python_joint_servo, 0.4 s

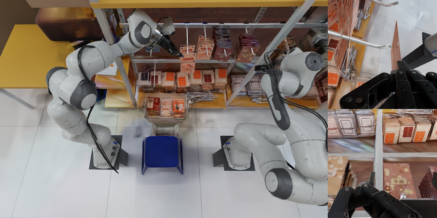R joints -5 -63 -7 -159 -2 127 -10, 352 -512 869, 51 1 -86, 1 100 1, 87. L joints -8 6 -28 -105 -47 123 -120, 454 -47 871, -14 -71 -69, -94 -12 32, 3. Camera -244 23 1705, 39 2 -92, 1 -100 -2
right.servo_j([-0.092, -1.108, -0.119, -2.782, -0.035, 2.215, -0.166])
right.gripper.move(0.087)
left.servo_j([-0.147, 0.104, -0.493, -1.833, -0.815, 2.151, -2.100])
left.gripper.move(0.003)

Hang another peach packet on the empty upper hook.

right.gripper.move(0.088)
left.servo_j([-0.148, 0.175, -0.485, -1.790, -0.792, 2.161, -2.082])
left.gripper.move(0.000)
